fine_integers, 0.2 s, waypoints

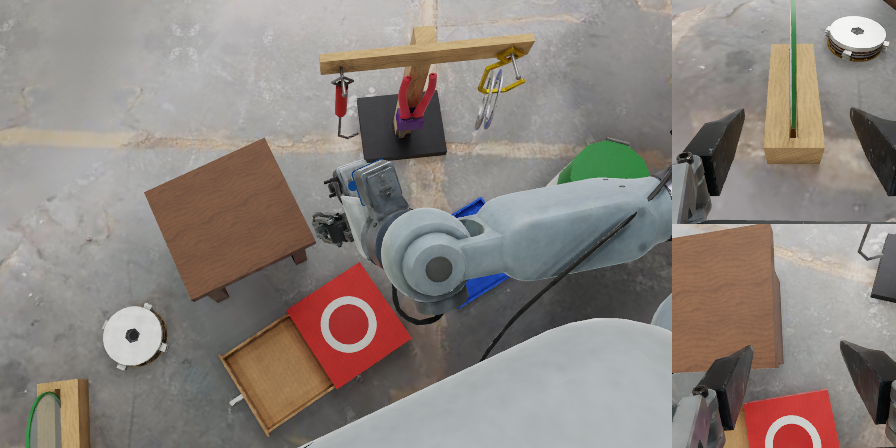R 353 -70 290, 50 13 -86, 4 -99 -12, 59. L 110 530 159, 83 -24 -50, -28 -96 0, 69. Camera 123 30 1200, 22 -10 -97, -40 -92 0
35290,-7031,29036,-29088,-135,-7762,5904,10984,53011,15871,25786,-3689,14951,6881

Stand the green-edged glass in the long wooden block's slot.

done
